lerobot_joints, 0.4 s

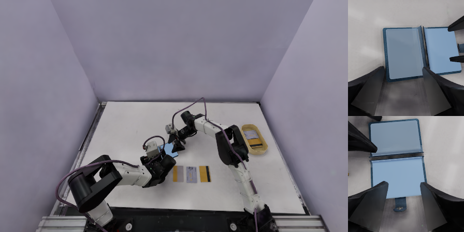R joints 28 141 112 -46 -58 -74, 387 44 24, -29 81 -51, 94 34 0, 57. L joints -50 97 37 5 -51 -57, 299 123 25, 84 22 -51, 33 -94 14, 72. Camera -121 20 857, 66 1 -75, 0 -100 -1
{"right_j1.pos": 28.1, "right_j2.pos": 141.5, "right_j3.pos": 111.5, "right_j4.pos": -46.4, "right_j5.pos": -57.8, "right_j6.pos": -73.8, "right_grip.pos": 62, "left_j1.pos": -50.5, "left_j2.pos": 96.8, "left_j3.pos": 37.3, "left_j4.pos": 5.2, "left_j5.pos": -51.4, "left_j6.pos": -56.9, "left_grip.pos": 78}

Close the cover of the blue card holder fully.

{"right_j1.pos": 28.3, "right_j2.pos": 141.8, "right_j3.pos": 111.0, "right_j4.pos": -46.8, "right_j5.pos": -56.6, "right_j6.pos": -74.1, "right_grip.pos": 61, "left_j1.pos": -51.3, "left_j2.pos": 96.7, "left_j3.pos": 37.2, "left_j4.pos": 7.1, "left_j5.pos": -49.9, "left_j6.pos": -56.6, "left_grip.pos": 78}
